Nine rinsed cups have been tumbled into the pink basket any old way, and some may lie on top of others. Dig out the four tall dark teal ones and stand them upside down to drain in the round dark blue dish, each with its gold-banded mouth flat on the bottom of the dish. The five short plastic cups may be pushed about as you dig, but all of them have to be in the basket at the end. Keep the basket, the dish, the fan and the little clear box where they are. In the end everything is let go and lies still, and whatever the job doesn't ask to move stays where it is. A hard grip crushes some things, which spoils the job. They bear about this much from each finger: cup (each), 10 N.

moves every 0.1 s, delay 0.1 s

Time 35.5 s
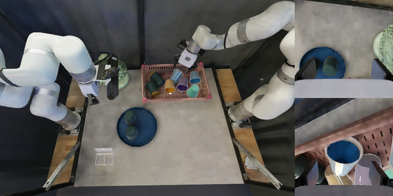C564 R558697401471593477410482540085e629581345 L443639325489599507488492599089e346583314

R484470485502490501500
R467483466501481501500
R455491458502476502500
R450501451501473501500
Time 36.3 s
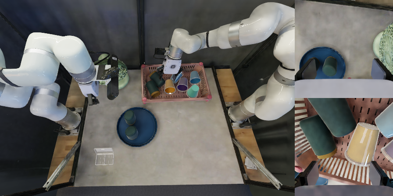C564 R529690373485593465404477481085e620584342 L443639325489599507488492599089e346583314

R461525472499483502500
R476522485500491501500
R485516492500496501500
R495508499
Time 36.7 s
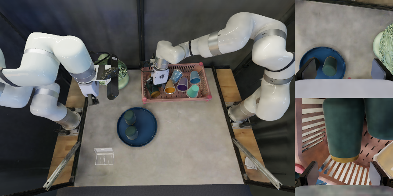C564 R516699362490592462411474462085e608590345 L443639325489599507488492599089e346583314

R498503500
hold
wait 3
R498505500
R496510500
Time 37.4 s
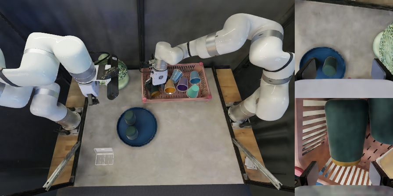C564 R515701363489592462411474462085e606592345 L443639325489599507488492599089e346583314

R495516500
R494520500
R494520500
R494518501
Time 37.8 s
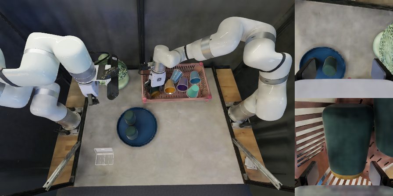C564 R513708363490592462411474462085e603595346 L443639325489599507488492599089e346583314

R495513501
R497511501
R499505500500500500495
R501502501500500500495
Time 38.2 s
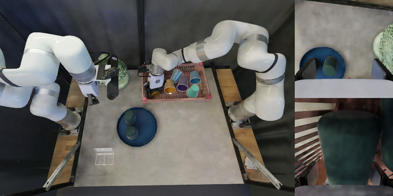C564 R512713363490592462411474462084e600598348 L443639325489599507488492599089e346583314

R502500501500500500495
R503501501500500500495
R501500500500500500495
R501500500500500500495
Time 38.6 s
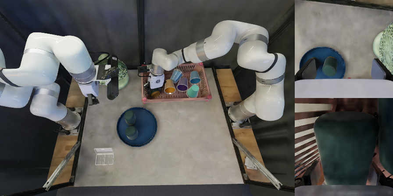C564 R512713363490592462411474462078e600598348 L443639325489599507488492599089e346583314

R500500500500500500495
R500500500500500500495
R500500500500500500495
R500500500500500500495
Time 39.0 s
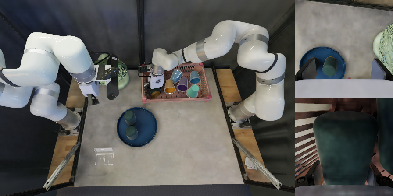C564 R512713363490592462411474462071e600598348 L443639325489599507488492599089e346583314

R500500500500500500495
hold
hold
hold
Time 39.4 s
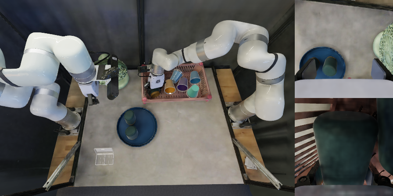C564 R512713363490592462411474462069e601597347 L443639325489599507488492599089e346583314

R502494500500500500495
R504487499500500500508
R507473498502500502500
R510464497504500503500
R504459487513500509500
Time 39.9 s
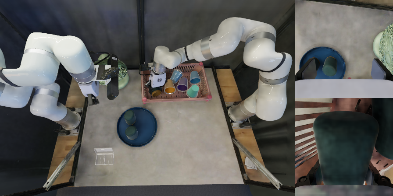C564 R514706363488592463412474462069e605593345 L443639325489599507488492599089e346583314

R498459478521499516500
R495468465525498517500
R493480464527499516500
R495491467522498512500
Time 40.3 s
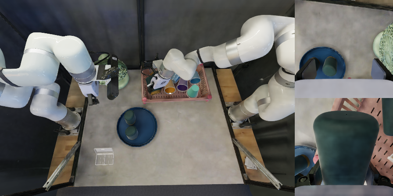C564 R511689355466594496418468452069e620582334 L443639325489599507488492599089e346583314

R496496476517499509500
R495498486514500507500
R494497486513499506500
R492498488514501506500
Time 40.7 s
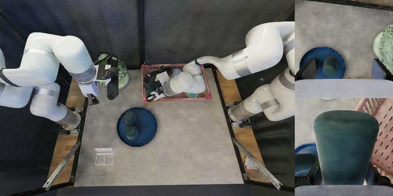C564 R508687344453587518423470443069e624580327 L443639325489599507488492599089e346583314

R489497486516500507500
R484498479522500510500
R481500472528501512500
R478507461533501512500
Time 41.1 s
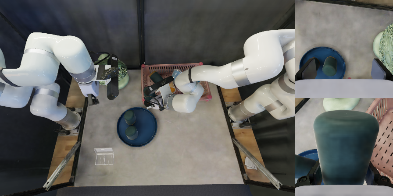C564 R504687337445571543424478439069e620583318 L443639325489599507488492599089e346583314

R477514457535502511500
R482527463530502508500
R485537468524502507500
R491536484514502504500
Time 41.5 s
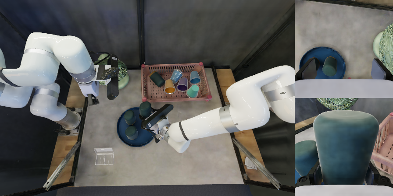C564 R495696323440531573422497437069e608599294 L443639325489599507488492599089e346583314

R495534490506499501500
R497522500
R500519500
R499513499
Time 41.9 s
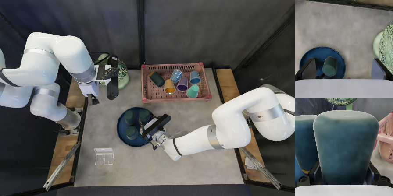C564 R494706320439527574423500436069e602610286 L443639325489599507488492599089e346583314

R499510500
R499505500
hold
hold
